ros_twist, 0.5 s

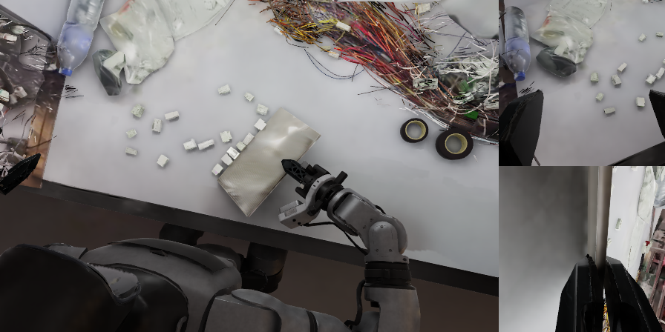R 216 -140 68, 38 74 -56, 29 48 83, 6. L 161 286 246, 77 -27 -58, -33 -94 0, 80. Camera 188 -175 713, 2 16 -99, 18 -97 -16

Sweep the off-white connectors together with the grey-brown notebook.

right_twist: {linear: {x: 0.041, y: 0.063, z: 0.036}, angular: {x: 0.00, y: 0.00, z: 0.10}}
right_gripper: {position: 0.000}
left_twist: {linear: {x: 0.000, y: 0.000, z: 0.000}, angular: {x: 0.00, y: 0.00, z: 0.00}}
left_gripper: {position: 0.080}
